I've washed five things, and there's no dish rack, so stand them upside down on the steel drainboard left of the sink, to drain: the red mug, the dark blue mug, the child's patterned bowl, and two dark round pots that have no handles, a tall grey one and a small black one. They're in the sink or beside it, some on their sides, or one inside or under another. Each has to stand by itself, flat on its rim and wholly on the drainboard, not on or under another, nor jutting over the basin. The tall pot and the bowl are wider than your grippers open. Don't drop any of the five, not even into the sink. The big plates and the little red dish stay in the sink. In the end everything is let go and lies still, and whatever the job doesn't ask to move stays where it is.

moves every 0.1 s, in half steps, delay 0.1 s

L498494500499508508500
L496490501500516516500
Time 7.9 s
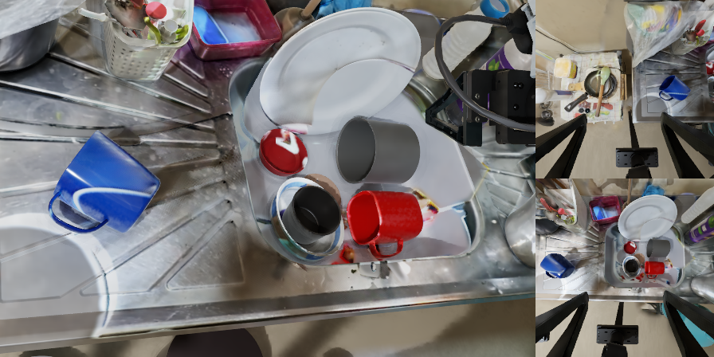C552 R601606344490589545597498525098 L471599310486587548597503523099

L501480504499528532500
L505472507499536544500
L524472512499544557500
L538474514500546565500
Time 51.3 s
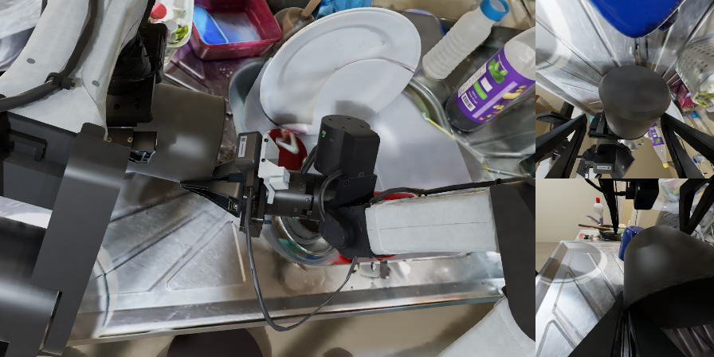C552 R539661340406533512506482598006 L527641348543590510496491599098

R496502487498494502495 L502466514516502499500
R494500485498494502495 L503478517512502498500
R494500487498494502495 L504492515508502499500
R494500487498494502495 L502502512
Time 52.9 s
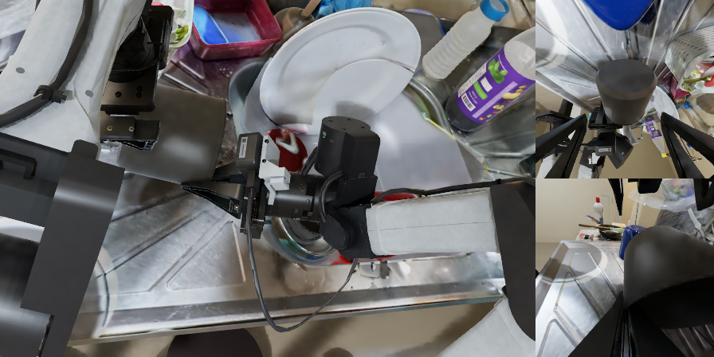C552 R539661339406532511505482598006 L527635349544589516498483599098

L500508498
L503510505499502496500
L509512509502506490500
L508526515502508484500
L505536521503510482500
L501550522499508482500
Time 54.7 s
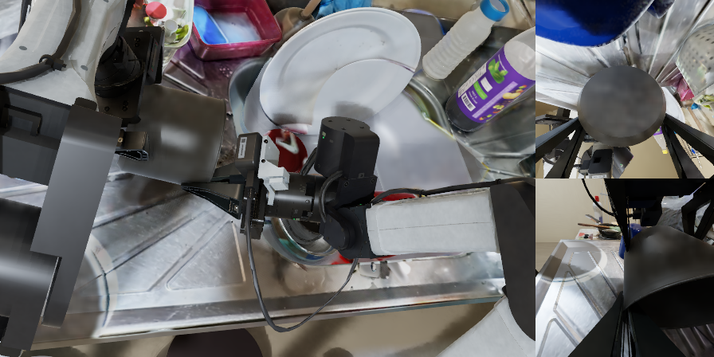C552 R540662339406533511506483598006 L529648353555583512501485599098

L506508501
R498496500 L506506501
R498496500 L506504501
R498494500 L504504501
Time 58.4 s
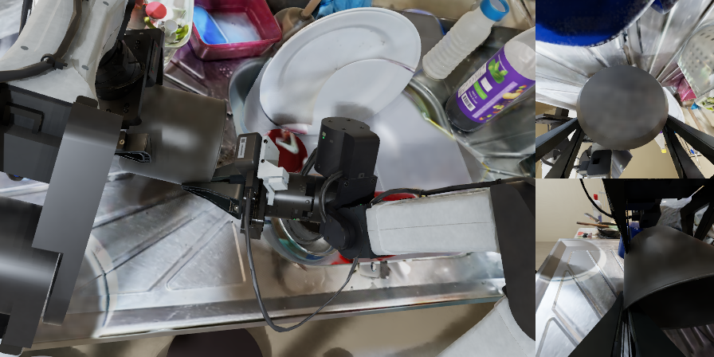C552 R540662339407534512507483598006 L530649354556582512500485599099

R498496498 L501502492
R498496498 L501502492
R498496498 L501502492
R498496498 L501502494
R498496498 L503502494
R498496498 L499496496506502503500
R498496498 L495488495510502502500
R498496498 L485474490518502503500
R498496498 L476460484524502502500
R498496500 L471452479524502502500
R499496504 L469446481526504504500
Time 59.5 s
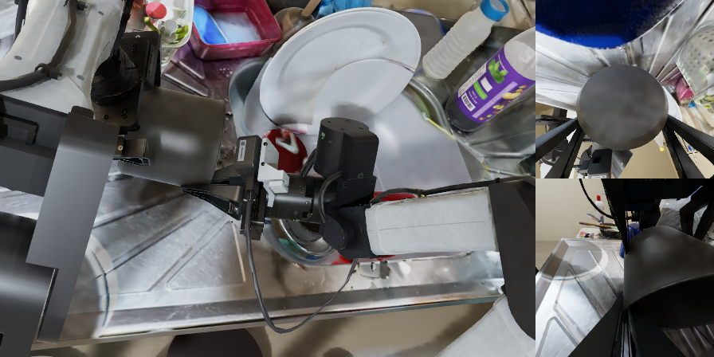C552 R539662338406533510504481598006 L529648352556581516497483598099

R503500509496506499495 L474450486523506506500
R506504511494508497495 L475456490521508507500
R508508511493510495495 L479462493519508507500
R507510509491510495495 L479466493517508507500
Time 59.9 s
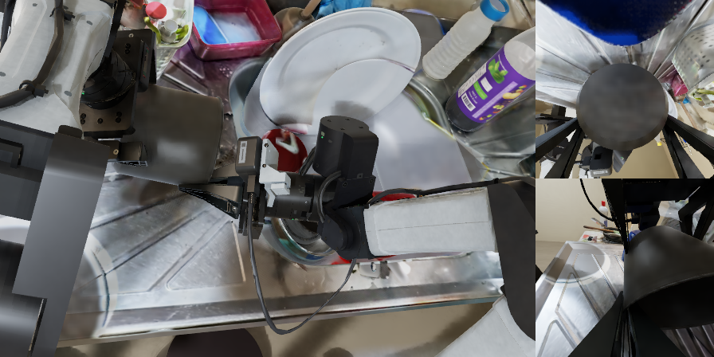C552 R538660337405530508501479598006 L527646350557580520495479598099

R507510509491510495495 L479466493517508507500
R507510509491510495495 L479466493517508509500
R507510509491508495495 L479466493517508509500
R507510509493508495495 L479464493517508509500
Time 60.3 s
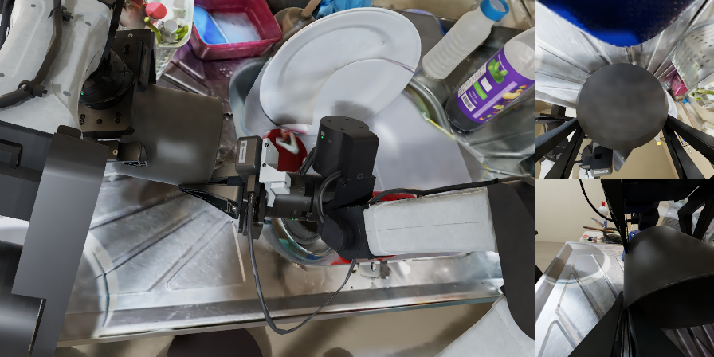C552 R538660337405530508502482598006 L527646350557579520495479598099

R505512507503506492495 L479462493515506508500
R505512505511504494495 L483462491511504508500
R506510503513502494495 L485470494507502505500
R504508501511498496495 L487484494
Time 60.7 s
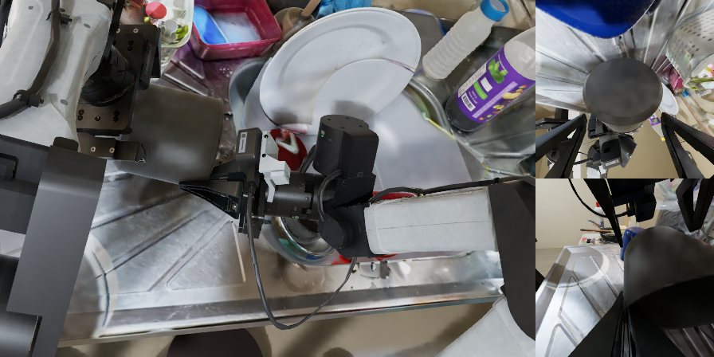C552 R538661338406531510506488599006 L527642350557579523501471596099

R503506496511498496495 L488498496
R503504496510496498495 L492502499
R501500496508498499495
R501498496
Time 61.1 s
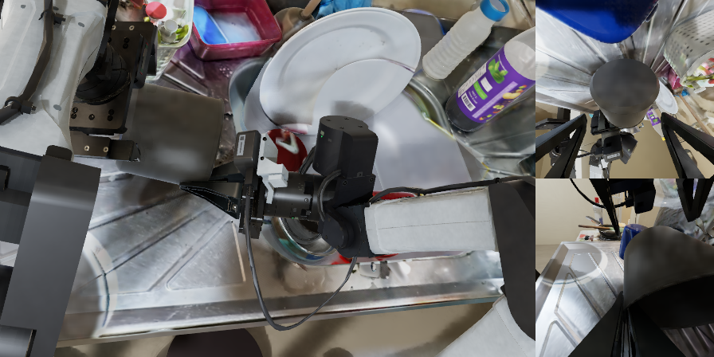C552 R539662339406533511506485599006 L525641349556580523501471596099

R501498496 L501498504
R501498496 L501498506
R501500496 L501498506
R501500496 L501500504
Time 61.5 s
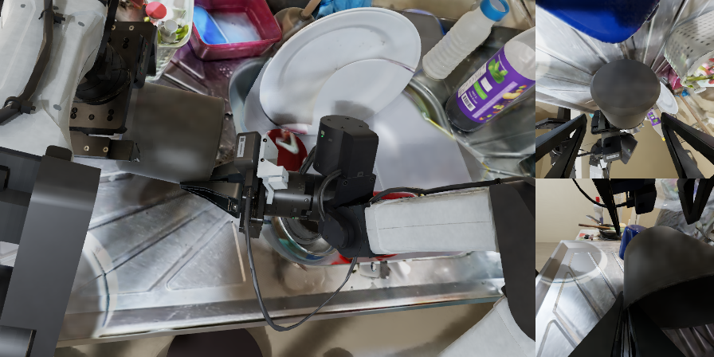C552 R539661339406533511505483598006 L525641349556580523501471596099

hold
L502504502
L502504502
hold
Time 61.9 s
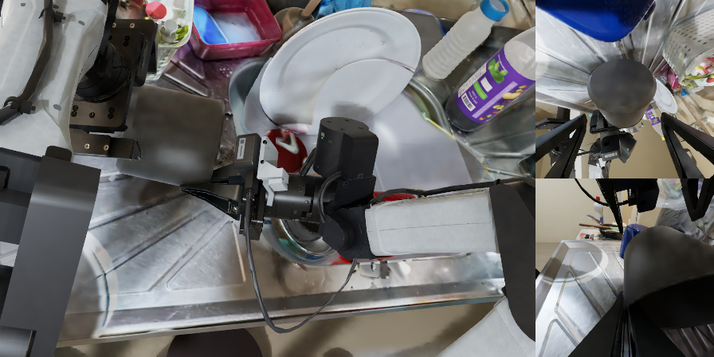C552 R539662338406533511505483598006 L525640349556580524501471596099

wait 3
L501508506500498500500
L502512510502498498500
L504526513
L508538515
L517552511
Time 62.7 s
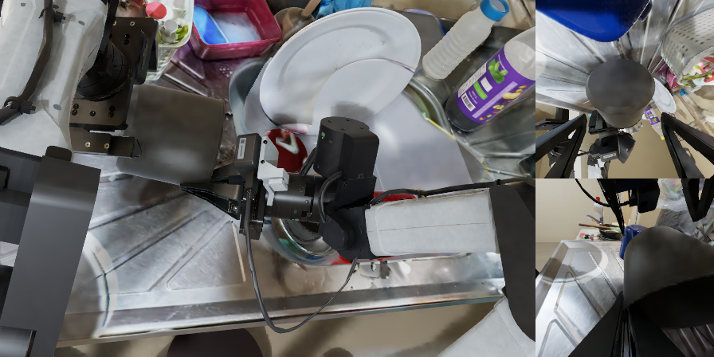C552 R539662339406533511505482598006 L525640350556579525501469595099

L524562504494498499500
L527558498492500499500
L529548498494502501500
L523538497
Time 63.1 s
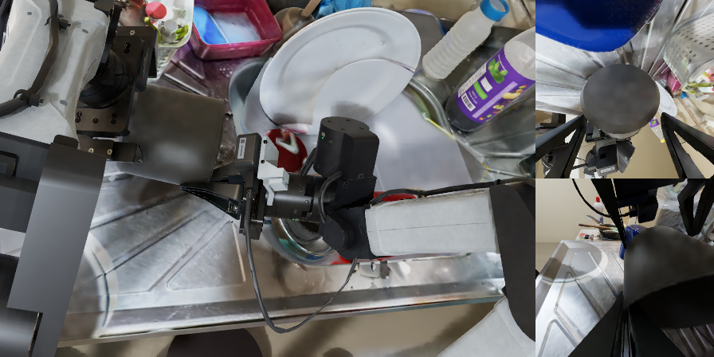C552 R539662339406533511505483598006 L527645352556579525499470596099

L515534494
L509532493
L507530493
L507528493
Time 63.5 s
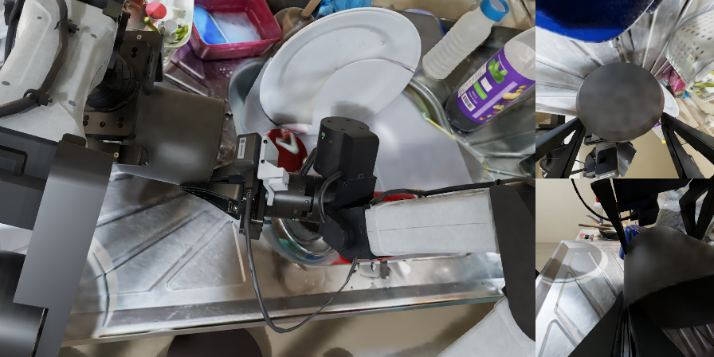C552 R539662339406533511505483598006 L529646352556579525500470596099

L507528493
L507526493
R498496502 L505520495
R496494501 L503516494
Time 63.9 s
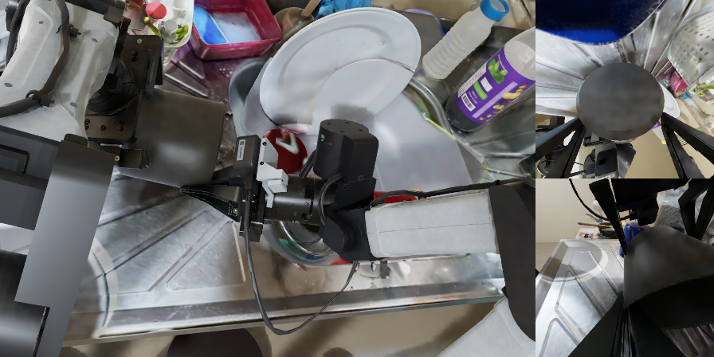C552 R540663338407534512506484598006 L529648352556579525500470595099

R496492501 L503514494
R494490499 L501514494
R494490499504496503495 L501512494
R494490501503496505495 L501510494
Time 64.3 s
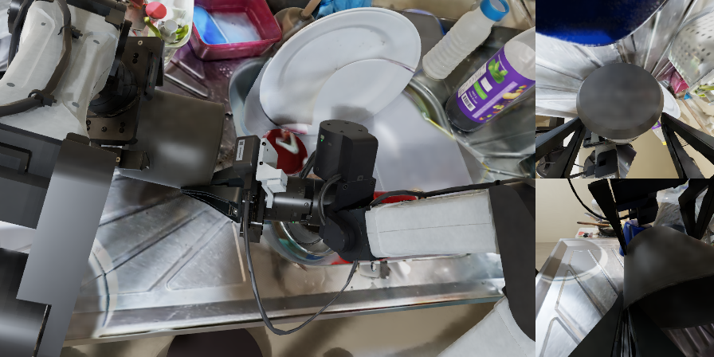C552 R540663338407535512507485599006 L529648352556579525500470595099

R496488501503496505495 L501510494
R495488503503496505495 L501510494
R496488501503496505495 L496506487494502501500
R494488501503496505495 L493504481492504501500
R496488501503496505495 L484494475492504501500
R496490501503496505495 L474482474494502501500
R496490501504496503495 L467474475494502499500
R496490501504496503495 L464466474
R497492506 L465466478498500502500
R503508505 L468466483
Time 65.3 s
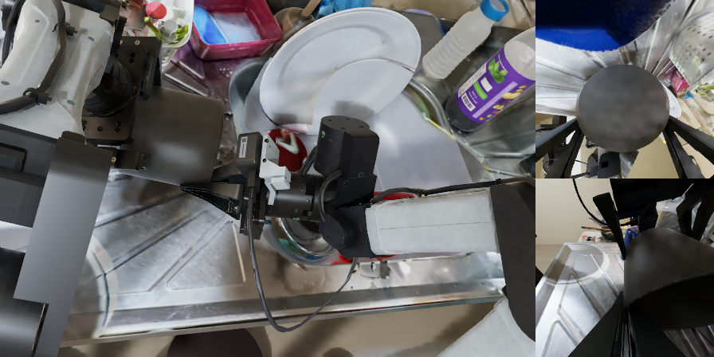C552 R539660338405531509504484599006 L528648351557579523501471596099

R503512507501506494495 L473472490502498502500
R505512507501506494495 L477474494
R505512507501506494495 L484482498
R505512507501506494495 L490490500
R505510507501506494495 L498498502
R505510507501506494495 L506506501
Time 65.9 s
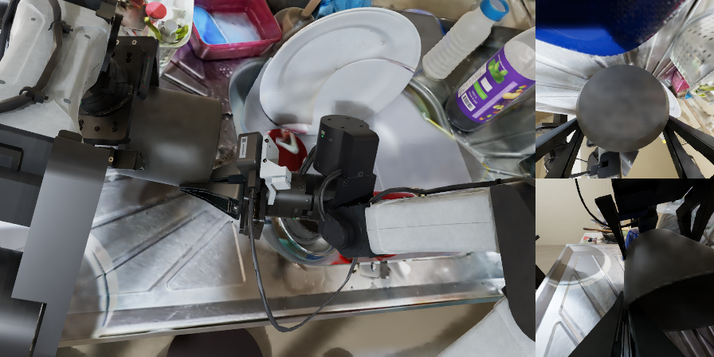C552 R538660337405531508503484599006 L528648351558578523500472596099

R503510507501506496495 L506510499
R504508503 L509512495498498502500
R502506498 L508510489494498501500
R501504496 L506510485492498499500
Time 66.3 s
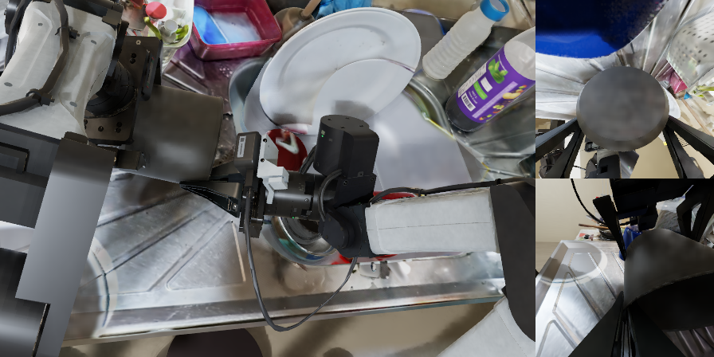C552 R539661339406533511505482598006 L529649352555579526501468595099

R501502494 L507508483490498496500
R501502494 L505508483490500496500
R501502492 L505506481488500496500
R501502492 L505506481488500496500
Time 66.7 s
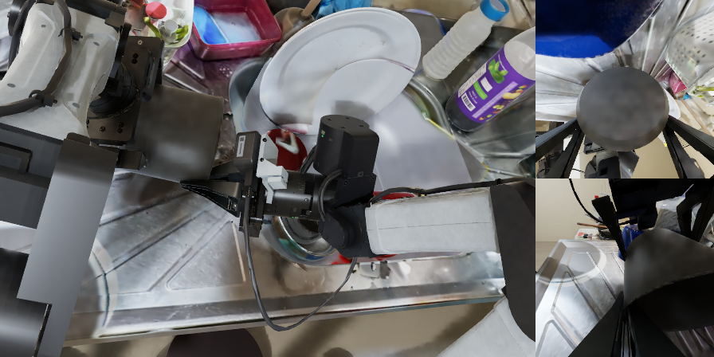C552 R539661339406533512506482598006 L529649353554580527501468595099

R501502492 L505506483490500496500
R501502492 L504506484491500495500
R499502492 L504506484491500495500
R499502494 L505506483491500495500
R499502494 L505506483490500496500
R499502494 L505506483490500496500
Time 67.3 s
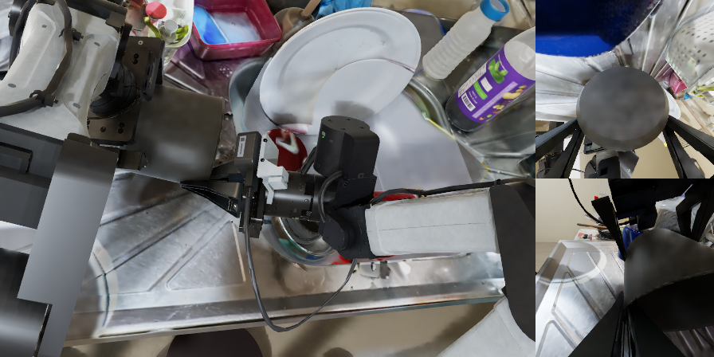C552 R539661339406533512506482598006 L529649353554580526501468595099

R499502494 L505506483491500495460
R499502494 L505506483491500495460
R499502494 L503506482489498494460
R499502496 L503506482488498496490
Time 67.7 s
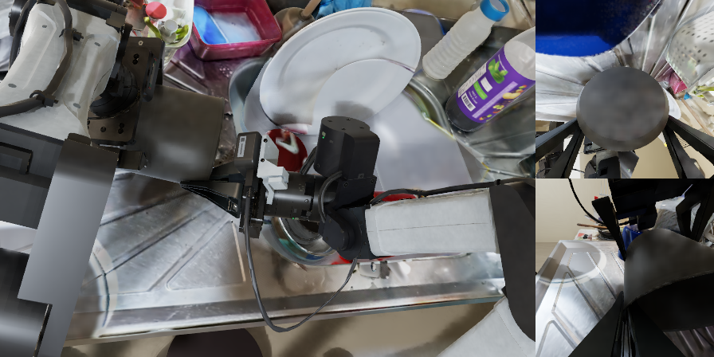C552 R539661339406533512506482598006 L529649353554580526501468595098

R499502496 L503506482488500496490
R499502496 L503506482491500495490
R499502496 L504506484491500495490
R501502496 L504506484491500495490
R501502496 L505506483491500495490
R499502496 L503506482491500495490
R499502496 L503506482488500496490
R501502496 L503506482488500496490
R501502496 L505506483491500495490
R499502496 L504504484491500495490
R499500496498498500531 L504504484491500495490
R499500496498498500531 L503506482491500495490
R502506502498502498521 L502506484491500495490
R506518513498510490500 L505504483491500493490
R507520517498512488500 L503504482489500492490
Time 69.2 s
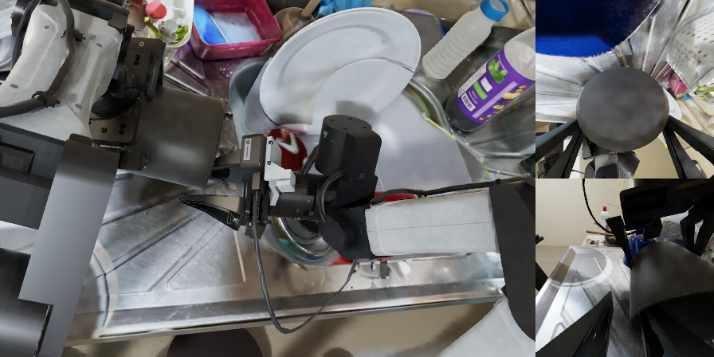C552 R538658336404527506501482598035 L529649353553580527501468595098

R508520515498512488500 L503504482489500492490
R508520515496512489500 L503504482489500492490
R506518515498512490500 L505502483491500493490
R504514515497510491500 L504502484491500493490
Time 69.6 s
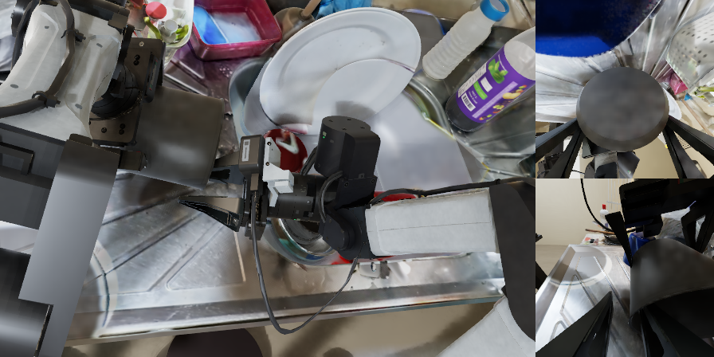C552 R539660337405529507502482598035 L529649353553580527501468595098

R502510510499508494500 L504502484491500493490
R503504509501506496500 L503502482489500492490
R501500504 L503502482489500492490
L504502484491500493490
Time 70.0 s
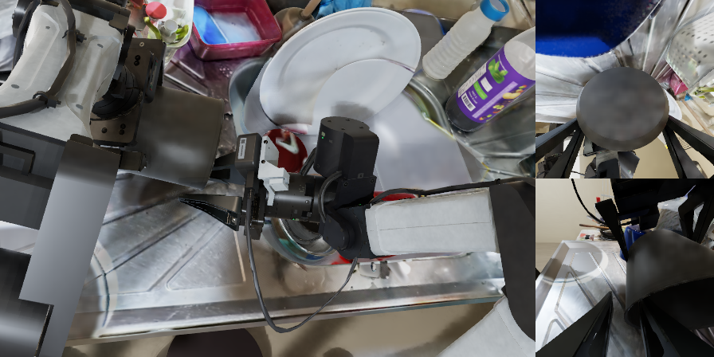C552 R539662339406533511505483598035 L529650353553581527502468595098

L504502484491500493490
R498496498 L504502484491500493490
R498496498 L504502484491500493490
R500496500 L504502484491500493490
R500496500 L504502484491500493490
R500496500 L504502484491500493490
R498496498 L504502484491500493490
R498496498 L504502484491500493490
L504502484491500493490
L504502484491500493490
L504502484491500493490
R501498496500498502500 L504502484491500493490
R501502492498496502500 L504502484491500493490
R510504485494494499500 L504502484491500493490
R522506477492492499500 L505502483489500492490
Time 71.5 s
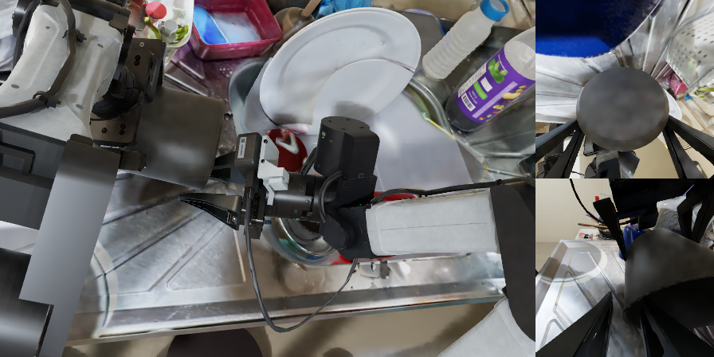C552 R539662339406533511506482598035 L529650353553581527502468595098

R544500478484500498500 L503500480489500492490
R567494486480508497500 L502498476487500494490
R580494494469526493500 L498494473486504500490
R582502494457538491500 L493492469485508508490
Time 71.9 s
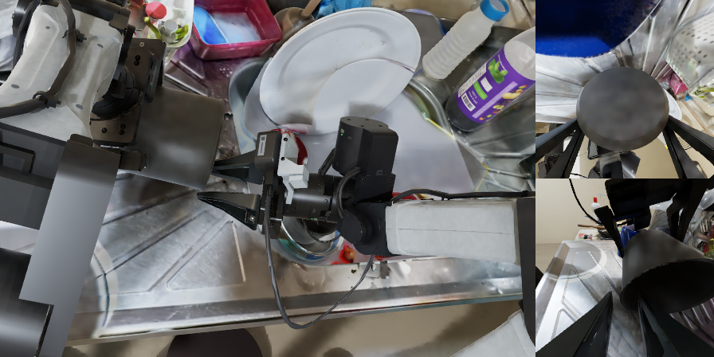C552 R546659340407534515510485598035 L529650353553581527502468595098

R576518490445550487540 L488488472486518522490
R576534492433562486540 L483484481492528537490
R578546496428570483540 L484472501504540551490
R581552500426576484524 L485454520517552561490
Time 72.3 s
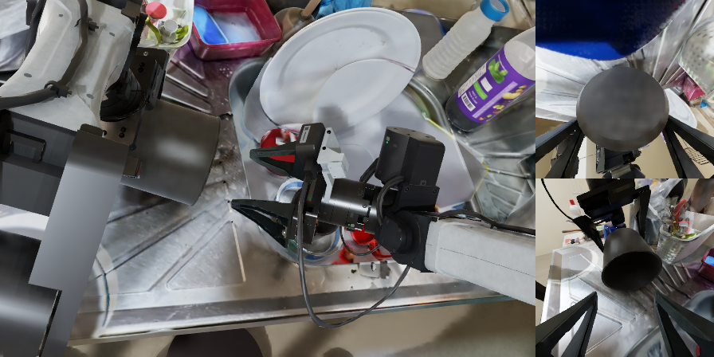C552 R557655342413540530532499595079 L529652350546587515511477597098

R584558507426578484513 L492434541532558566490
R588564510426578484500 L489430547540560569490
R591568512428580483500 L488428549548560568490
R593564516430580483500 L488424553554560567490
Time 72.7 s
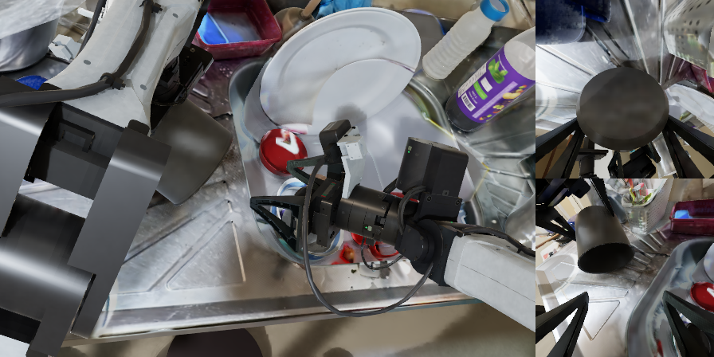C552 R569660345430556544563521574097 L533648354525596515543475587098

R593554525436580482500 L491422555563558566490
R594546533440582483500 L493420560569558563490
R593556529438582482500 L493418560577556563490
R590568520432582483500 L493414560584556560490
